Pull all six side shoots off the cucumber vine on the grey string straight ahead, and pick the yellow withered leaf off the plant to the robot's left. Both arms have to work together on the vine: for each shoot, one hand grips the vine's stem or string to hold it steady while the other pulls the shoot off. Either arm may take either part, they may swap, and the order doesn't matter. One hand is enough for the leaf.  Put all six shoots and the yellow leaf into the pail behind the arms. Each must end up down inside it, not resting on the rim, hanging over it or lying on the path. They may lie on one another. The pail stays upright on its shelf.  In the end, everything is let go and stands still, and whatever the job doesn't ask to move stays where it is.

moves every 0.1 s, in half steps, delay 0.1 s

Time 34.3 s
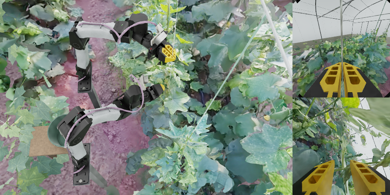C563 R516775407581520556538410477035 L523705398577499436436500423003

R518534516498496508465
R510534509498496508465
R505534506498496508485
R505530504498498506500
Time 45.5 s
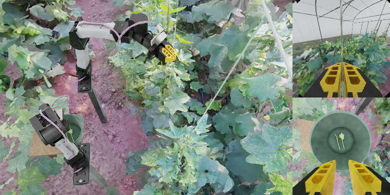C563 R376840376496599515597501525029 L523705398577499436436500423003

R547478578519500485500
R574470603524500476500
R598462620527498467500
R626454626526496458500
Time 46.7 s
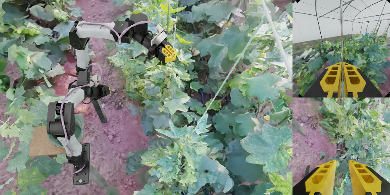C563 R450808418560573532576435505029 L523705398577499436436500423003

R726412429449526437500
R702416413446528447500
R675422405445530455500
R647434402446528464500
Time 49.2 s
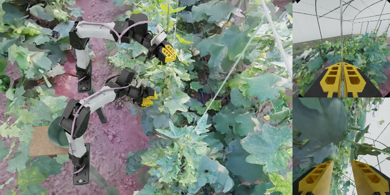C563 R508786391589543482546414520041 L523705398577499436436500423003

R558544502501492503500
R558540504503490503500
R548530509504490501500
R539522510504490501500
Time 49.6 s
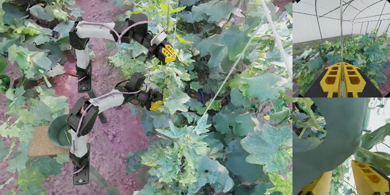C563 R518793389588544481547414521041 L523705398577499436436500423003

R520508517506490502460
R510502520506490500460
R503498518506492500480
R503498518506492500500
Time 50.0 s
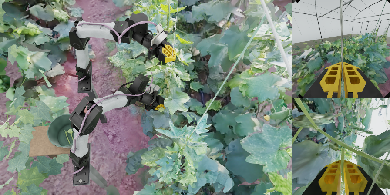C563 R520794388588544481547415522004 L523705398577499436436500423003

R503498518506494500500
R503498518506494500500
R503498516506494500497
R503498516506494500497
R499494508506494500497
R497490501506496500497
R491482489506496500497
R485476476506496500497
R460460473506496500497
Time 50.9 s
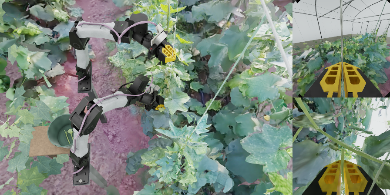C563 R520794388588545484547415522004 L523705398577499436436500423003

R434446469
R416434467
R407438468
R429472467492506504497
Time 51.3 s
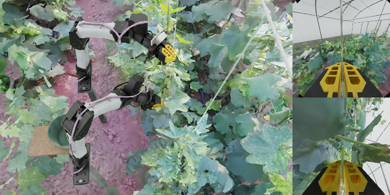C563 R512783388590543491544412518004 L523705398577499436436500423003

R452500460487510506497
R472518457486512506497
R477518459486510506497
R479514462486510504497
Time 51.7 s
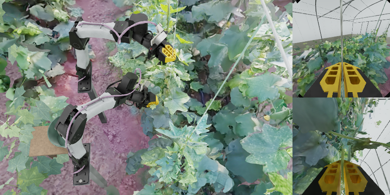C563 R509782388589544491545412518004 L523705398577499436436500423003

R480510464487510502497
R483504469489508503497
R488496479494506500497
R493494489
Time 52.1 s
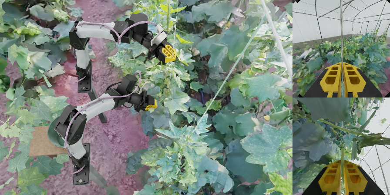C563 R507784383588545486547414520004 L523705398577499436436500423003

R497498497
hold
R499504502
R501504503
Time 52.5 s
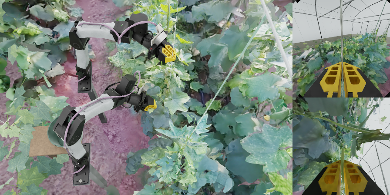C563 R506783383588544484546414520004 L523705398577499436436500423003

R501504503
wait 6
R474514502500498506497
R446528504503496511497
R424536501503496516497
R415534496507496519497
R414530494508498521497
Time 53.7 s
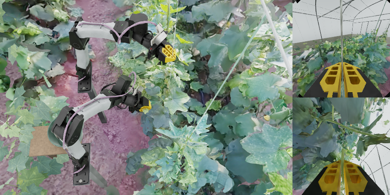C563 R497788384586549487551417522004 L523705398577499436436500423003

R415532492509500524497
R413540491506500527497
R411544488505500529497
R410546486505500529497
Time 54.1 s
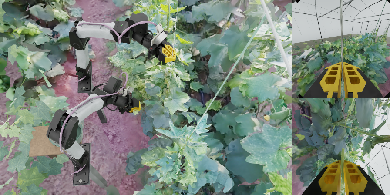C563 R484793385581558491559422520004 L523705398577499436436500423003

R408544485505500529497
R407544487505500529497
R409542488505500529497
R410544486505500529497
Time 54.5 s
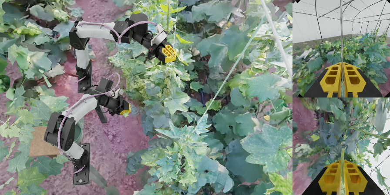C563 R470799385573568495567429520004 L523705398577499436436500423003

R409544483505500529497
R411542484505500529497
R410540486505502531497
R410540486503502530497
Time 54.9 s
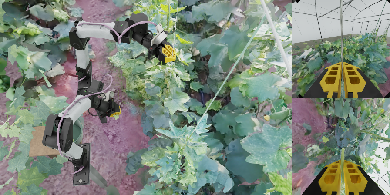C563 R456805385565576499575437520004 L523705398577499436436500423003

R410540486503502530497
R409542483503502530497
R409542483503502530497
R411540484504502528497
